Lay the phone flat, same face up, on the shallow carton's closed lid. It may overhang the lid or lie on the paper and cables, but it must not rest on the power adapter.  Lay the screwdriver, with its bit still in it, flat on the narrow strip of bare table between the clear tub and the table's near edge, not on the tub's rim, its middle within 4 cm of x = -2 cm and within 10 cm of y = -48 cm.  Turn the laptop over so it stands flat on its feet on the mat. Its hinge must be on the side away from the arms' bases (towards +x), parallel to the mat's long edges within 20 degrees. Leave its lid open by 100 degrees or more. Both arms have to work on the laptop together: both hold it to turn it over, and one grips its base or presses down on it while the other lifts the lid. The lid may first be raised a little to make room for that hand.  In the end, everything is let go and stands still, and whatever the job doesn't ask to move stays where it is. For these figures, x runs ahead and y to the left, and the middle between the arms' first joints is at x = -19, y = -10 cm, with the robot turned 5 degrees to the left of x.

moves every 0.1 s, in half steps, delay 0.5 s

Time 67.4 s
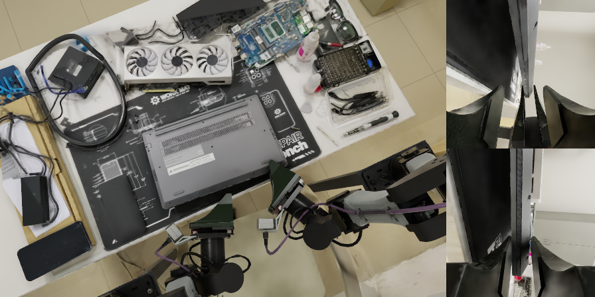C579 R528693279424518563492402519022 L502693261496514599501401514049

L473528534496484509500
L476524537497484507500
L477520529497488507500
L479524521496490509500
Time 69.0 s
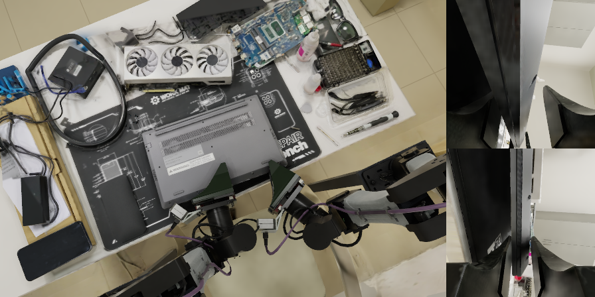C579 R528693279424518563493402519022 L498693279474513596494401512048

L489516504496498503469
R505500503 L491506505499498502480
R505500504 L492504503499498502480
R505500504 L492504503499498502480
R505500504 L492504503
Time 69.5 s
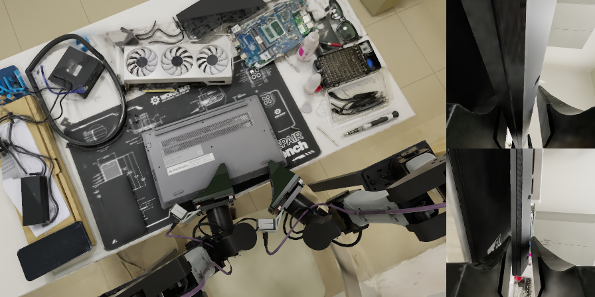C579 R528693279424518562492402519022 L498695279473514595496401513021

R505500504 L492504503
R505500503 L492504503
R505500503 L493504501
R505500504 L493504501
R505500503 L493504501
R505500503 L493504501
R505500503 L493504501
R504500502 L493504501
R504500502 L493504501
R504500502 L493504501
R504500502 L493504501
R504500502 L493504501
R504500502499500502530 L493504501
R504500502499500502530 L493504501
R505502504503500499521 L494502504
R508510506507500490500 L494492504
R510510507508500488500 L494490504
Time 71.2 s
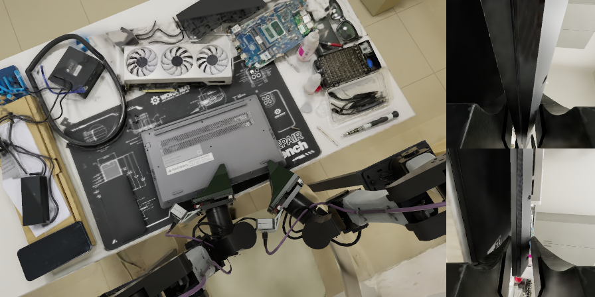C579 R528693279424518562492402519022 L498695279473514595496401513021

R510510507507500490500 L494492504
R508510506507500490500 L494492504
R530506488507490490500 L494492504
R551500471509480491500 L494492504
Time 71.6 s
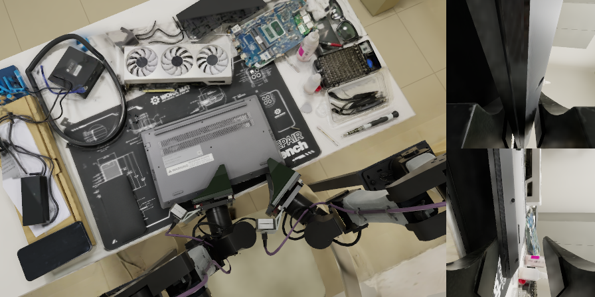C579 R527692279423516561498403523052 L498697279473515595496401514021

R566490463502472492500 L494490504
R564480468495470496500 L494490504
R548476492486476496500 L494490504
R535484505482480491500 L494490504
R527496513481482484500 L494490504
R526508515481484480500 L494490504
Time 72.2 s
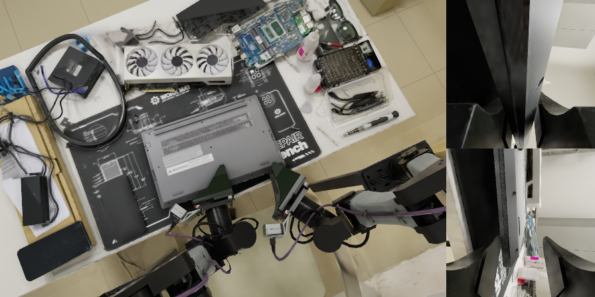C579 R532690273417516554495403522052 L498697279473515595496401514021

R530520516483484474500 L494490504
R530528521483486470500 L494490504
R532532522484488468500 L494490504
R533532520482488467500 L494490504
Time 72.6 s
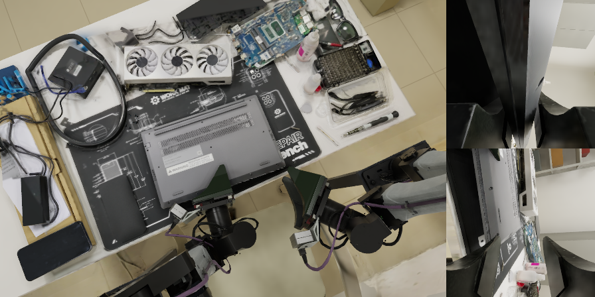C579 R536678271410513542503407537052 L498697279473515595496401514021

R530526516478488467500 L494490504
R527516513474490470500 L495490502
R526504510467492471500 L495490502
R529504509463492471500 L494488504
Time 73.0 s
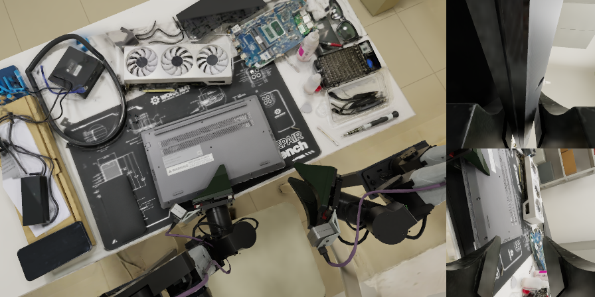C579 R539670272407517533503414552052 L498697279473515595496401514021

R528508511458494471500 L494490504
R528514511455496472500 L495490502
R524522509455498474526 L494468504504498502490
R522526506452498475526 L494446504505500503490
